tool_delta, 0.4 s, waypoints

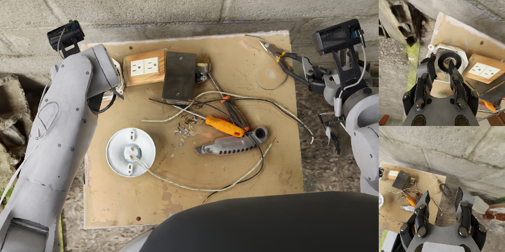R 238 831 259, -22 64 74, 95 -3 31, 63. L -201 1034 271, -11 97 23, 90 0 44, 28. Camera 1065, 0 99 16, 100 0 0

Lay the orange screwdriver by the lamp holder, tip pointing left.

R477453510512488483468 L515497451500501501499
